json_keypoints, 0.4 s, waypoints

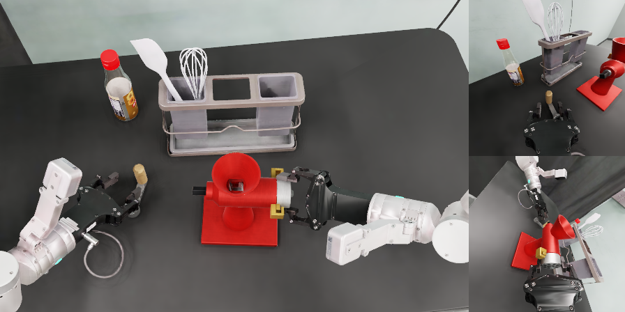R 431 -83 111, 48 81 -35, 69 -10 71, 46. L 504 184 51, 70 -61 -38, -66 -75 0, 44. Camera 100 42 841, 49 -6 -87, -13 -99 0
{"right": {"points": [373.6, -180.0, 152.2, 408.3, -79.7, 87.2, 453.9, -86.6, 134.3]}, "left": {"points": [420.4, 256.6, 97.1, 483.0, 159.6, 51.3, 524.7, 207.6, 51.0]}}

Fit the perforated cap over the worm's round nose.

{"right": {"points": [373.7, -180.0, 152.6, 402.8, -78.9, 81.9, 459.4, -87.4, 140.1]}, "left": {"points": [432.6, 245.9, 91.1, 495.1, 148.8, 45.3, 537.2, 197.2, 45.0]}}
